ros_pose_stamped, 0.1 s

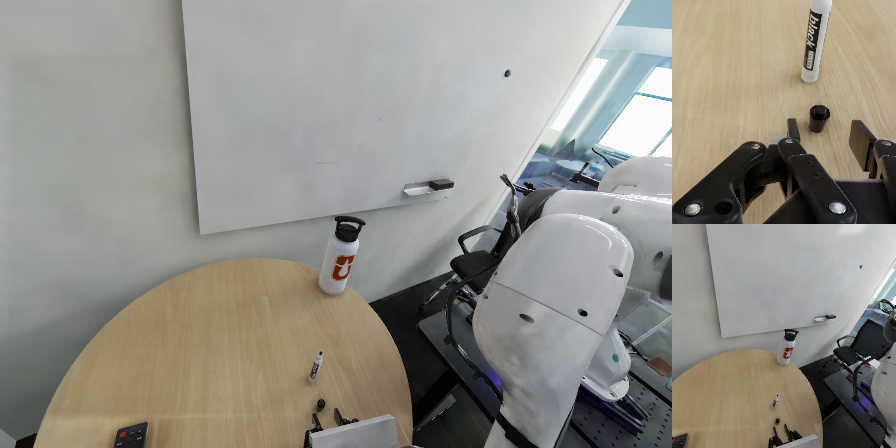R 137 578 44, 79 -21 -57, -26 -97 0, 43. Camera -10 800 671, 66 -53 -54, -50 -84 21
pose: {position: {x: 0.1370, y: 0.5778, z: 0.0440}, orientation: {x: 0.880, y: -0.113, z: 0.458, w: 0.062}}
gripper: {position: 0.0426}

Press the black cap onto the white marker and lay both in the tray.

pose: {position: {x: 0.1574, y: 0.5712, z: 0.0291}, orientation: {x: 0.880, y: -0.114, z: 0.457, w: 0.062}}
gripper: {position: 0.0425}
